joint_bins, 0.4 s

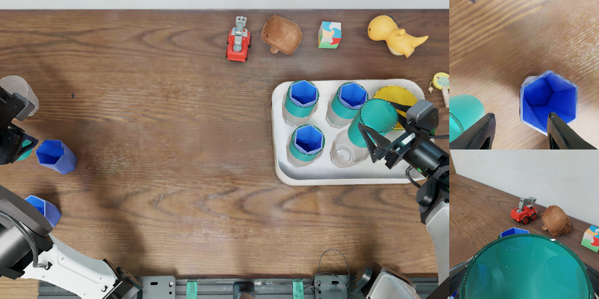R joints -28 71 31 15 -65 -22, 330 -255 227, 77 61 -18, 62 -78 0, 73. L joints 44 112 94 -69 25 78, 318 470 147, 33 -27 -90, -55 -83 4, 38. Camera 35 51 906, 32 -1 -95, -1 -100 1

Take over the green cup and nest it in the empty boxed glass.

128 134 120 144 128 130 166 126 128 121 136 128 127 106
